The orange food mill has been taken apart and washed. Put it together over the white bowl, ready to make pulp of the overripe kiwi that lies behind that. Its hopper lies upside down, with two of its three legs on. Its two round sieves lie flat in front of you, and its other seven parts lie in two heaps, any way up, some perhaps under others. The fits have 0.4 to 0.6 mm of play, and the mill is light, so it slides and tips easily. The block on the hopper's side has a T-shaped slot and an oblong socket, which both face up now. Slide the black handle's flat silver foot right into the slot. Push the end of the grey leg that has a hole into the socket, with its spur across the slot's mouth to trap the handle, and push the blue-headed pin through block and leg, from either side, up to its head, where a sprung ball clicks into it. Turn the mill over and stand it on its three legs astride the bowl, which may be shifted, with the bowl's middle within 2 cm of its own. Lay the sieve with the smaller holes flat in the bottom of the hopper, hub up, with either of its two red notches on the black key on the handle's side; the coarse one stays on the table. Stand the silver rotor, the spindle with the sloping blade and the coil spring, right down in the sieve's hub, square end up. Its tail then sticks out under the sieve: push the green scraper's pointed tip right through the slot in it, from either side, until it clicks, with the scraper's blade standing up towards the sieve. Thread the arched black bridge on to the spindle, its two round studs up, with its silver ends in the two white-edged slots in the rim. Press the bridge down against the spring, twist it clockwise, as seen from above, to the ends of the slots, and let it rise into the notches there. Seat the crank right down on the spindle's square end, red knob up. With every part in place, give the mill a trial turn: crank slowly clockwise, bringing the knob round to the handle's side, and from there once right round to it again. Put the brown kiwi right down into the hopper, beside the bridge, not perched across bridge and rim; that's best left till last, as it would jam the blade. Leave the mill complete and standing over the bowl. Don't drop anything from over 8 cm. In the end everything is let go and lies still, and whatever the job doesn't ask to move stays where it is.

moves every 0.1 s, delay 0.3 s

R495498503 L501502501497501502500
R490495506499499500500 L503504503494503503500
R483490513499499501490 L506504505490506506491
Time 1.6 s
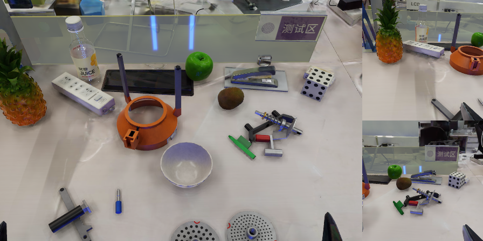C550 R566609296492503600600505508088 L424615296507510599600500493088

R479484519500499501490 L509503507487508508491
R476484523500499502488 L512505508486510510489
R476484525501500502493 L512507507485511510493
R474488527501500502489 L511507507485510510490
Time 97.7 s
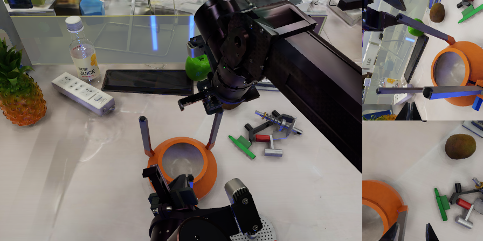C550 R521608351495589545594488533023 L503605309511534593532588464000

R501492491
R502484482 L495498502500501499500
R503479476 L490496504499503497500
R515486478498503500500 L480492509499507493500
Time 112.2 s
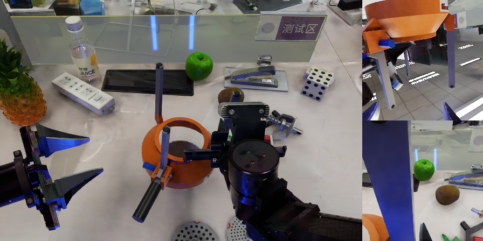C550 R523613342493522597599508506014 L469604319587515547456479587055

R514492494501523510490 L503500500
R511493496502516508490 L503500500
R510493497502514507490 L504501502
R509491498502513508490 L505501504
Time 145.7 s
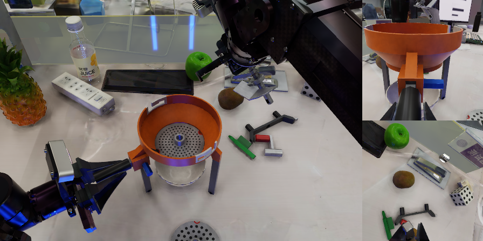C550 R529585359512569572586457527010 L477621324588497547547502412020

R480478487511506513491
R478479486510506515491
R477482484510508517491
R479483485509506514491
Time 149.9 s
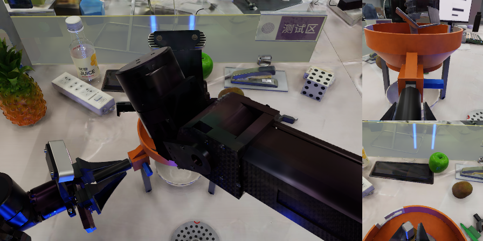C550 R501590342497548588600500503010 L477621324588497547547502412020

R502503504
R502503504
R501503504
R501504505
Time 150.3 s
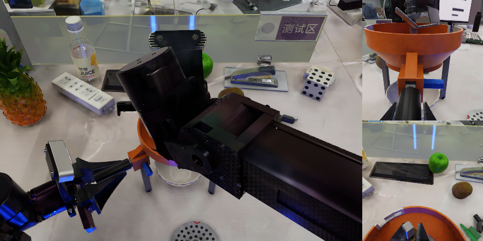C550 R501590342498547588600501502010 L477621324588497547547502412020

R500504505
R499505505
R498505501501499499491
R497506497503499499491
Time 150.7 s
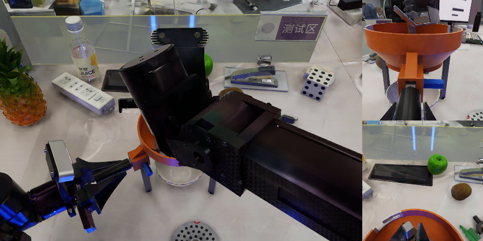C550 R502590343498547588600501502010 L477621324588497547547502412020

R498506494505499499491
R498505493505499499491
R498506493505499499491
R498507493504499499491
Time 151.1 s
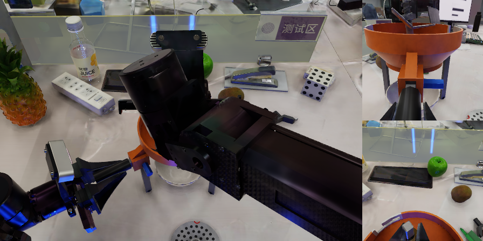C550 R502590343498544590600501501010 L477621324588497547547502412020

R498508493504499499491
R498509492503498499491
R498510492503498499491
R498510493502498499491
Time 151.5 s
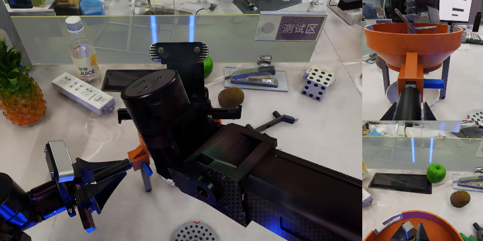C550 R502590341499536593600501501010 L477621324588497547547502412020

R497513496
R497516498498498498491
R497519498497498498491
R498519499497498497491
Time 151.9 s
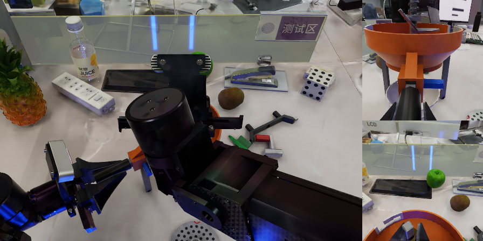C550 R502590339499529596600502501010 L477621324588497547547502412020

R498522499496497497491
R500500500500500500491
hold
R499502500
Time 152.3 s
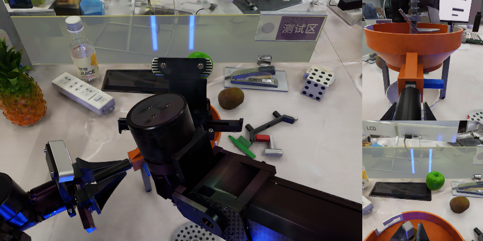C550 R502590338499527596600503500010 L477621324588497547547502412020

R499503500
R499503500
R499503497502500501491
R499504495505499501491
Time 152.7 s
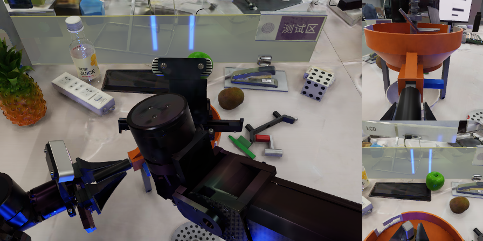C550 R502590338500527596600503500010 L477621324588497547547502412020

R498504493507499501491
R497504494505499500491
R498504495503499499491
R499504495502498499491
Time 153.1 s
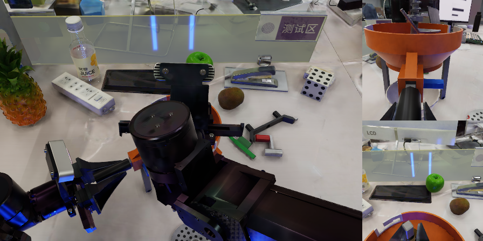C550 R503590337500522597600505499010 L477621324588497547547502412020

R499505495
R498505496
R498505496
R498505496
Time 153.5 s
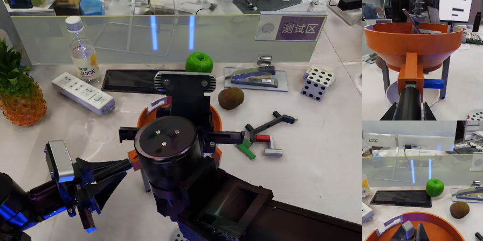C550 R503590336500517598600506499010 L477621324588497547547502412020

R498505496
R498505496
R498506499497499499491
R498506503495499498491
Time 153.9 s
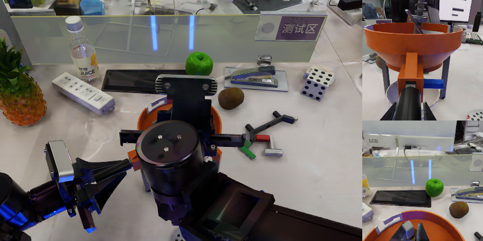C550 R503590335500517599600505499010 L477621324588497547547502412020

R498507505493499497491
R498508507492499497491
R498508505493499498491
R497510505494499498491
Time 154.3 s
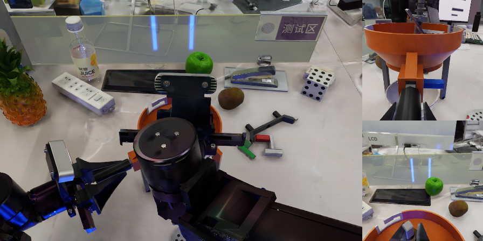C550 R503590335500519598600504499010 L477621324589497546546502411020

R497511506494499498491
R497512507493498498491
R498509505495498499491
R498508502
